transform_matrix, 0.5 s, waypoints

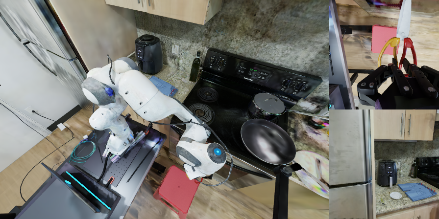R -55 -572 103, 0 2 -100, -1 -100 -2, 22. Camera -260 -488 881, 54 27 -80, 44 -90 -1
matrix: 1.000 -0.010 -0.001 -0.055 -0.010 -1.000 0.022 -0.572 -0.001 -0.022 -1.000 0.103; gripper: 0.022

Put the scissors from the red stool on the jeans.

matrix: 0.713 0.701 0.001 0.096 0.701 -0.713 0.019 -0.527 0.014 -0.012 -1.000 0.109; gripper: 0.000
